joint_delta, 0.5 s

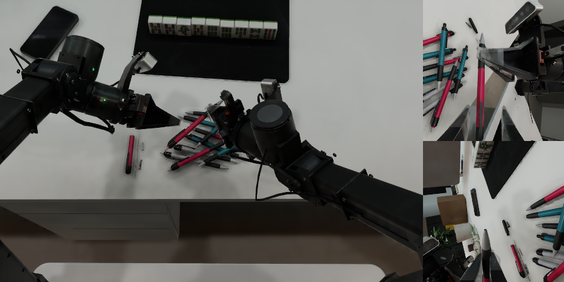R joints 40 93 46 19 -4 87, 347 -3 130, 64 62 -46, -34 -32 -89, 9. L joints -13 102 71 -43 60 5, 316 75 157, -7 -88 -46, -40 -40 83, 31. Camera 0 1 850, 37 0 -93, 0 -100 0

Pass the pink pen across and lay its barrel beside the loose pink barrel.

R499495492530497498491 L499500499507488495499
